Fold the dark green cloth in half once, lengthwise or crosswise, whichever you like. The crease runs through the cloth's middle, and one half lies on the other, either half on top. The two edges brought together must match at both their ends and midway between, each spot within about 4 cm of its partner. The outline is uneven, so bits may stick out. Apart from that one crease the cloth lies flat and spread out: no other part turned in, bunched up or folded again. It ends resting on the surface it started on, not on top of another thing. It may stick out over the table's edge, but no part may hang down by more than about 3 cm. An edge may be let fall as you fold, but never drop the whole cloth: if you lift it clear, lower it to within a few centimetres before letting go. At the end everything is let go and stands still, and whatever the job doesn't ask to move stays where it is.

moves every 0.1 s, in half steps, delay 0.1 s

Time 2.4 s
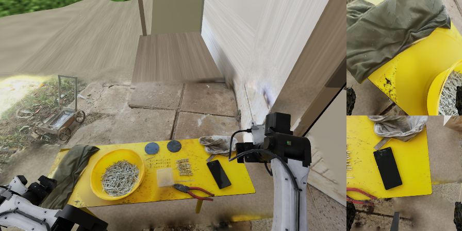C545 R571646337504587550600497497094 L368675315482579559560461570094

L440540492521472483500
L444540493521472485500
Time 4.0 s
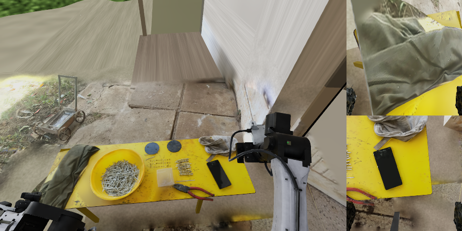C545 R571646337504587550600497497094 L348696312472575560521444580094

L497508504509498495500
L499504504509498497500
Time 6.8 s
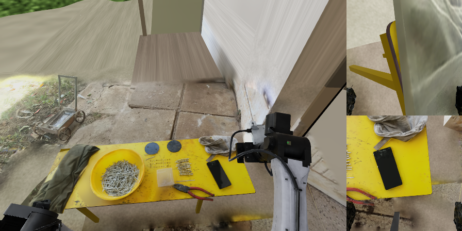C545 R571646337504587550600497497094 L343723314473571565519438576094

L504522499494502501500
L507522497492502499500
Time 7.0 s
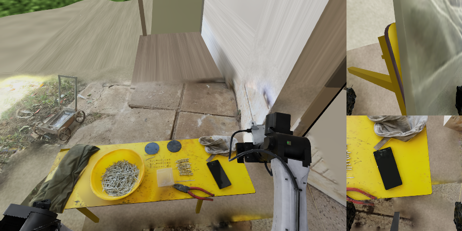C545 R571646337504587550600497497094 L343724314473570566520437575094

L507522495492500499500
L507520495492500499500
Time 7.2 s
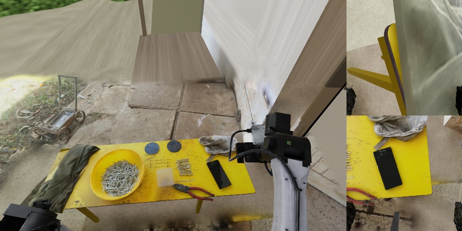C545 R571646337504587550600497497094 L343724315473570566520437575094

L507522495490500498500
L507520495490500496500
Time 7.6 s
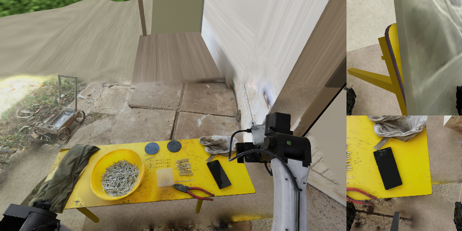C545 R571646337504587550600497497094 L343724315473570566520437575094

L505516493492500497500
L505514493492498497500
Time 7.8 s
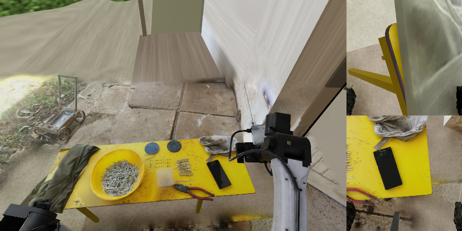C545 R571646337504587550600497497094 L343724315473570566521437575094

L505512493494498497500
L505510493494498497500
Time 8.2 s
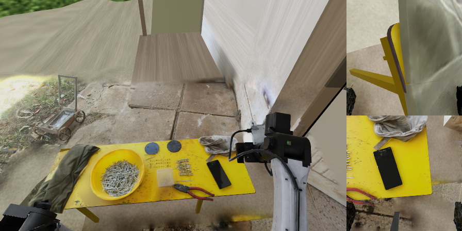C545 R571646337504587550600497497094 L342725314472570565522438576094

L505508495
L505508495
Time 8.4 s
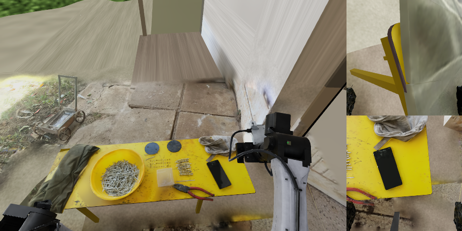C545 R571646337504587550600497497094 L342725314472571565522438576094

L505508497
L505508497
L505508497
L505506497
L505506497
L505506497
L505506497
L505506497
L505506497
L505512497
L505518497
L502518488
L501516482
L497516467
L495516457
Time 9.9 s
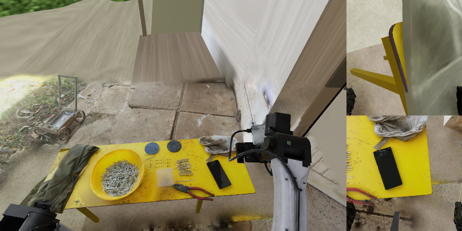C545 R571646337504587550600497497094 L342725314473570565522438576095

L493516446497498495500
L494514448495496495500
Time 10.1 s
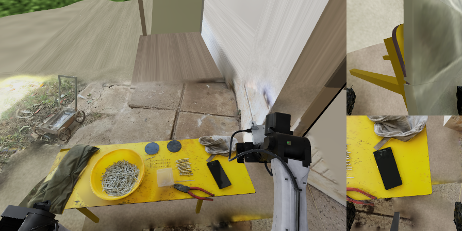C545 R571646337504587550600497497094 L342725313473570567523437575095

L495512457492496497500
L497494469494496497500
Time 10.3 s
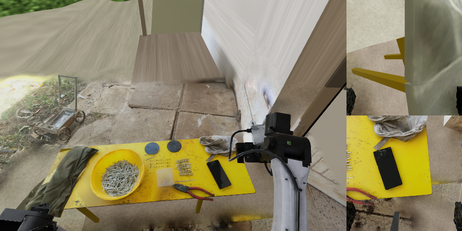C545 R571646337504587550600497497094 L342725310474570567522437575095

L498474477494496499500
L497474479494496499500
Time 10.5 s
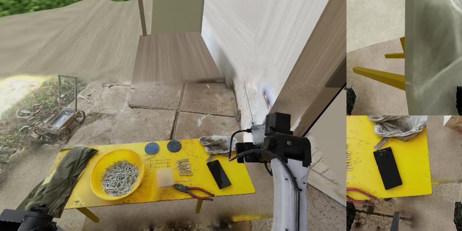C545 R571646337504587550600497497094 L342725309474570566521437575095

L497476481
L492478485
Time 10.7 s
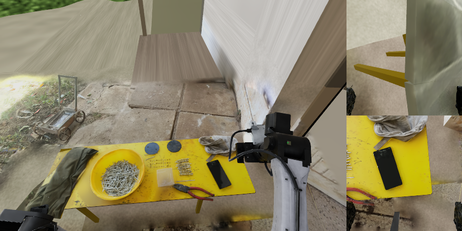C545 R571646337504587550600497497094 L343725309475572565520438576095

L490478486
L490476488
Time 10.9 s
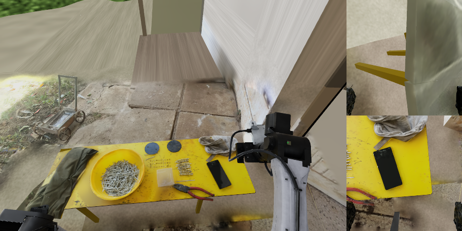C545 R571646337504587550600497497094 L343725308476573564519439577095

L490476488
L490476488
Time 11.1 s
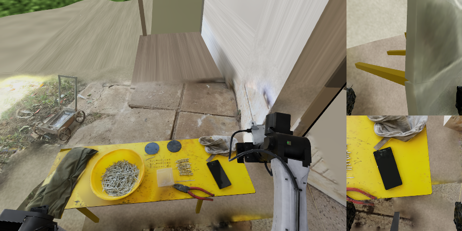C545 R571646337504587550600497497094 L343725308476573564519439577095

L490478488
L489476490501498506500
L489476490501500506500
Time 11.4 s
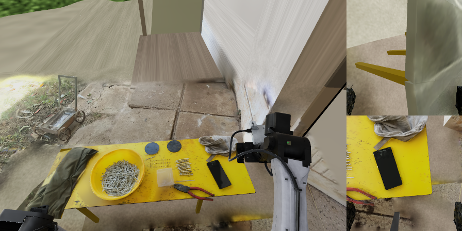C545 R571646337504587550600497497094 L343725308476573564519439577095

L489478492501500506500
L487478496501500506500
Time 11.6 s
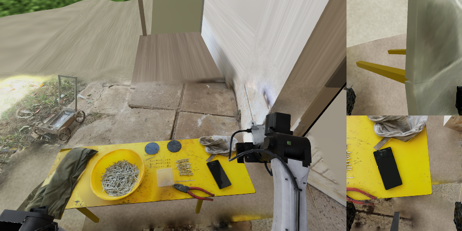C545 R571646337504587550600497497094 L343725307476574563518439577095

L486480502503500509500
L485480506505500509500
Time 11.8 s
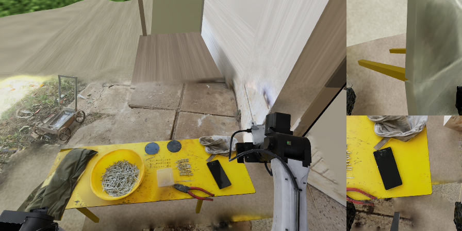C545 R571646337504587550600497497094 L344725306476574562517440578095

L485480506505500509500
L485482506505500509500
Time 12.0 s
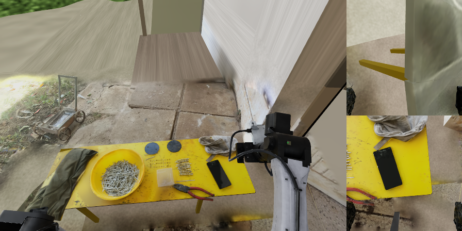C545 R571646337504587550600497497094 L344725306476575562517440578095

L487482508505502507500
L489484508505502507500
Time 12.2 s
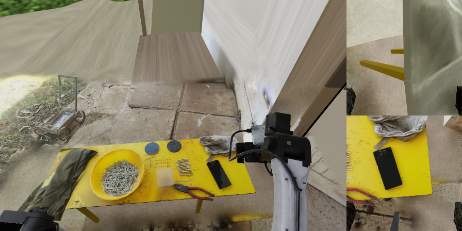C545 R571646337504587550600497497094 L343725306476575562517441579095

L489484508507502505500
L489486506505502505500
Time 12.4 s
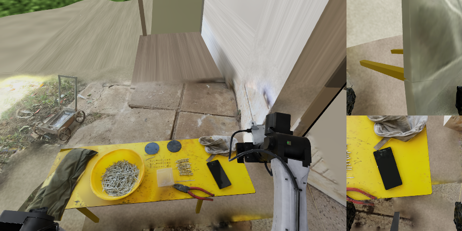C545 R571646337504587550600497497094 L343725306476575562517441579095

L489486506505502505500
L492488509505502505500
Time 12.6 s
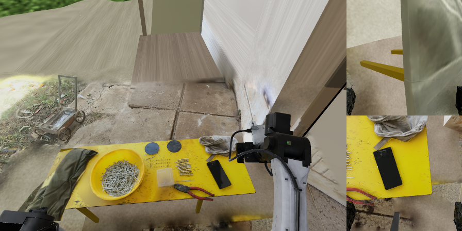C545 R571646337504587550600497497094 L343724305475575562517441579095

L494490509505502505500
L496492510506502503500
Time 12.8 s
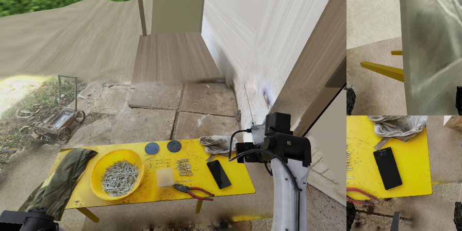C545 R571646337504587550600497497094 L342724305475575562518441579095

L499492508
L501494508
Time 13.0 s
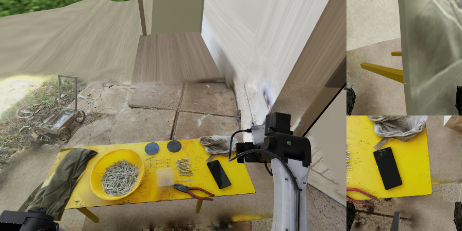C545 R571646337504587550600497497094 L342724305474574562518441579095

L501494508
L501494506
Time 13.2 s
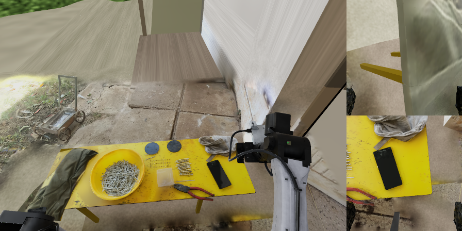C545 R571646337504587550600497497094 L342724306474574562519441578095

L501496504
L501498504
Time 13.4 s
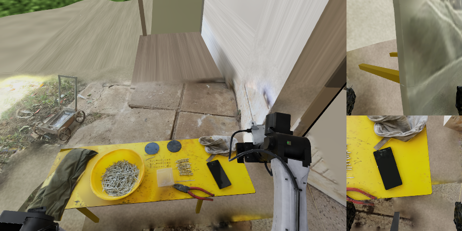C545 R571646337504587550600497497094 L342723306474573563519440578095

hold
hold
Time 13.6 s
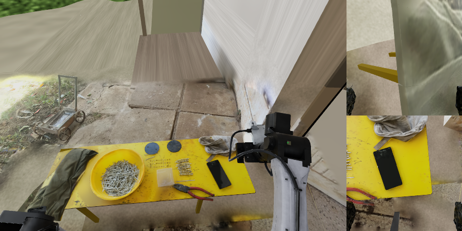C545 R571646337504587550600497497094 L342723306474573563519440577095

hold
L504504501515500496500
L508510501532498491500
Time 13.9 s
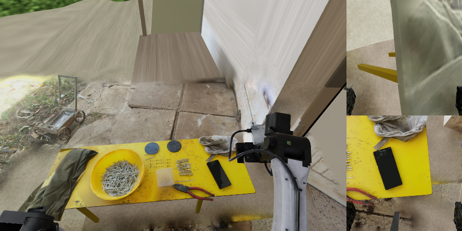C545 R571646337504587550600497497094 L342723306474572564519439577095

L513508508545498487495
L522516512552500480495
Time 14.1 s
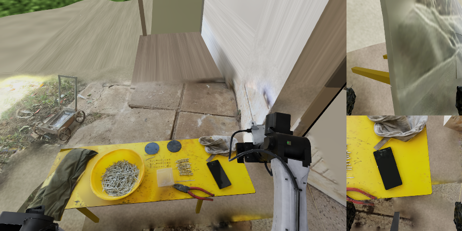C545 R571646337504587550600497497094 L341721307473567569520434572094

L533516520555502474492
L541512523557502475492
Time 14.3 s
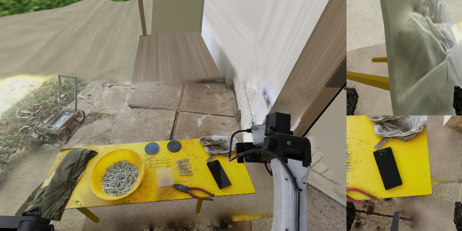C545 R571646337504587550600497497094 L340720308474559577518425564089

L539506523542502478492
L533504522525502482492
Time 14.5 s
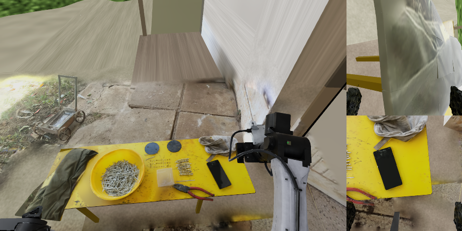C545 R571646337504587550600497497094 L342719310476549584515417553082

L524496516514502488492
L522492512508500489492
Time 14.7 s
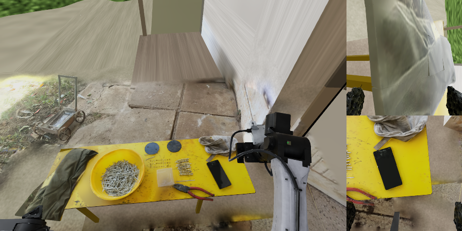C545 R571646337504587550600497497094 L343717311477545587513413548076

L525482510504500488492
L524472514504500490492
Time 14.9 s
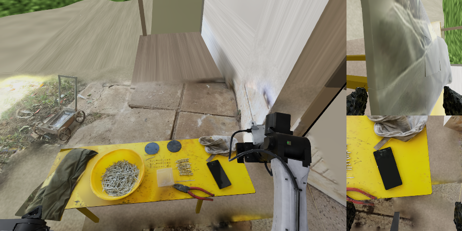C545 R571646337504587550600497497094 L343716311477544587512413547070

L524458516493502495492
L529458519483502493492
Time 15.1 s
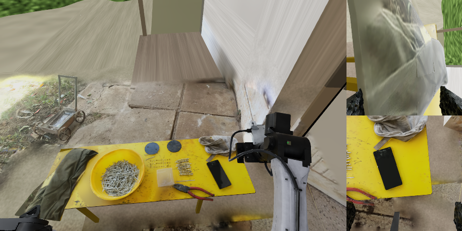C545 R571646337504587550600497497094 L342712312476543587513413547064

L530480515481502491492
L525502508485500490492
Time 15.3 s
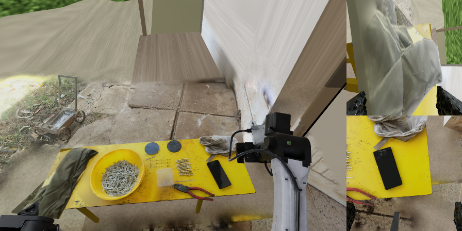C545 R571646337504587550600497497094 L343707313476544587515414548058

L518524499488500488492
L516528499490500488492
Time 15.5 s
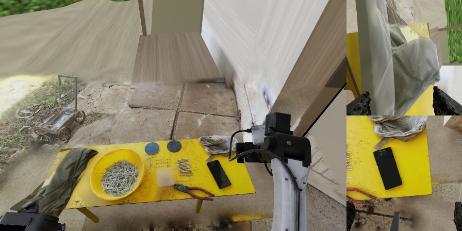C545 R571646337504587550600497497094 L344705314477546586515415550052

L512524498491500490492
L510522500493500493492
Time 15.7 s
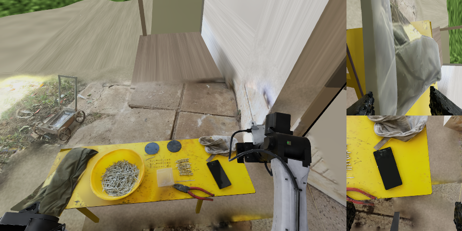C545 R571646337504587550600497497094 L345706314477547585513415551046

L508518501495500495492
L506514503496500497492
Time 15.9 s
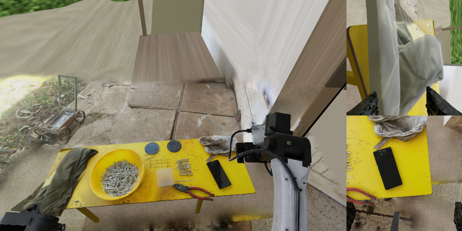C545 R571646337504587550600497497094 L345707313478549584512415552040

L506510501498500498492
L504508501498500498492
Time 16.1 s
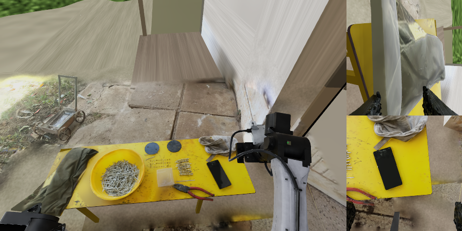C545 R571646337504587550600497497094 L345707314478550584512416553034

L504508501500500498492
L504506501500500498492
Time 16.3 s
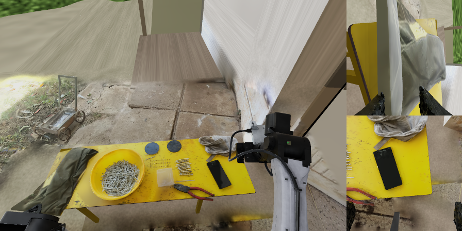C545 R571646337504587550600497497094 L345707314478550584512416553028

L504504501500500498492
L504506501500500498492
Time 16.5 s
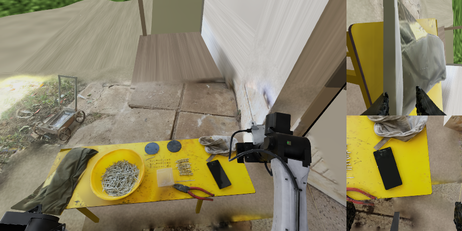C545 R571646337504587550600497497094 L345707314478550583512416554022

L504504501500500498492
L504504501500500498492
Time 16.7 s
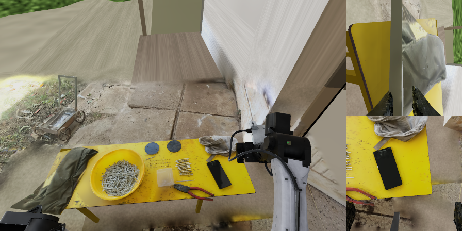C545 R571646337504587550600497497094 L345707314478550584512416554016

L504504501500500498494
L504504501500500498495
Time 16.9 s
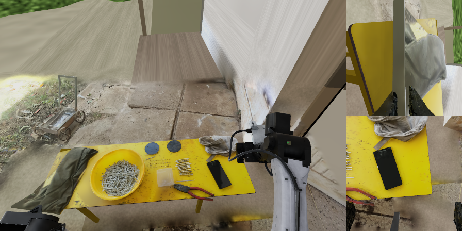C545 R571646337504587550600497497094 L345707314478550584512416554011

L504504501500500498495
L502504500500500498495
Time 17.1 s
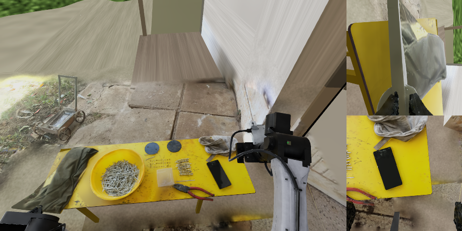C545 R571646337504587550600497497094 L345708314478550584511416554010

L502504500500500498495
L502502500500500500506
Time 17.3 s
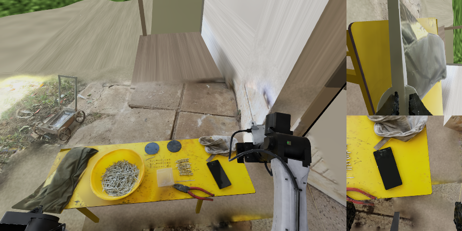C545 R571646337504587550600497497094 L346708314478550584511416554009

L504468511488500502500
L506432523473500506500
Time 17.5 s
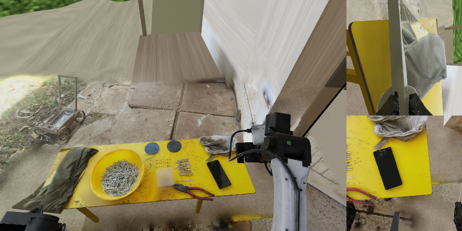C545 R571646337504587550600497497094 L346708314478551583511417554009

L508396538462500510500
L501364545457500517500
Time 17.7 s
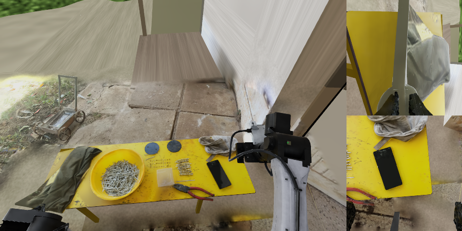C545 R571646337504587550600497497094 L348706317481557580511420559010

L496364548454496519500
L504382549453492515500
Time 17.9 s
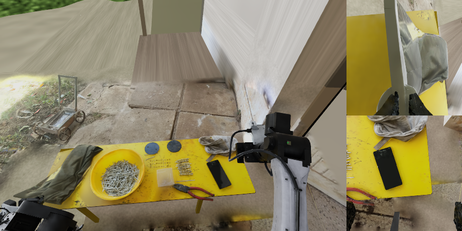C545 R571646337504587550600497497094 L348696322479563575518427566010

L512408553450488508500
L514418553450486508500
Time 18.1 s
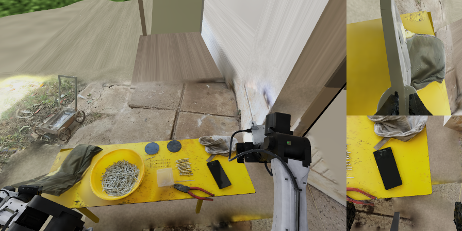C545 R571646337504587550600497497094 L349688328478570568522436573010

L512430553452484510500
L510442550453484513500
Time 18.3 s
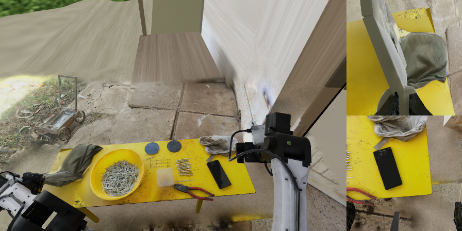C545 R571646337504587550600497497094 L351682335477577559525446580010

L501464529462482510500
L495484530462482508500
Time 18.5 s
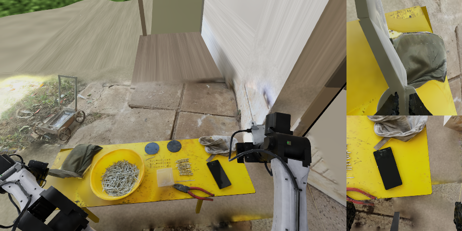C545 R571646337504587550600497497094 L354678342474582552527455585010

L496494536460482510500
L493490533468484511500
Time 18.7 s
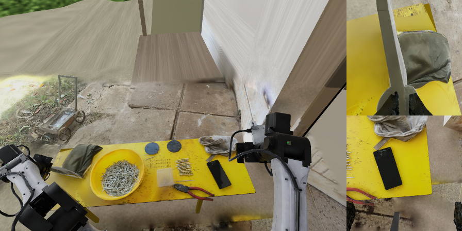C545 R571646337504587550600497497094 L354678345473586544527463589010

L499500540466486513500
L498508536464484512500
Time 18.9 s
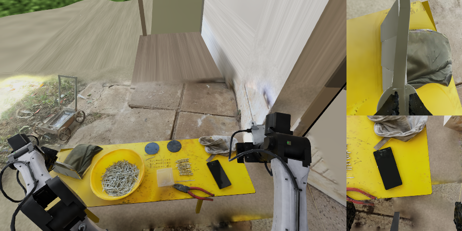C545 R571646337504587550600497497094 L356678351472588538528470591010

L490508527467484513500
L495524530464486512500
